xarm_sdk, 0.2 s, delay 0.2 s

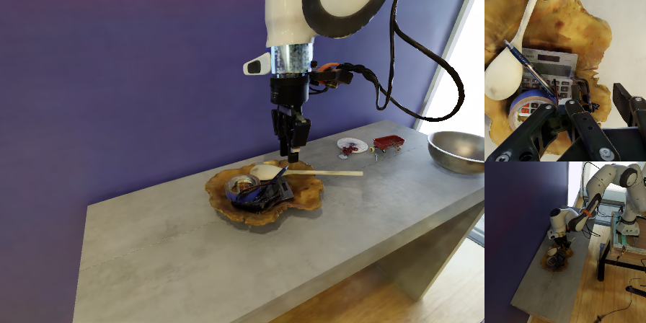R 489 438 167, -16 4 -99, -95 25 17, 40. Camera 146 739 442, 74 -39 -54, -49 -87 -4
arm.set_servo_cartesian([489.5, 438.3, 166.6, 170.2, 0.0, -104.4])
arm.set_gripper_position(386)

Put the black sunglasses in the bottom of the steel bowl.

arm.set_servo_cartesian([498.1, 478.0, 132.8, 169.2, -0.4, -95.9])
arm.set_gripper_position(384)
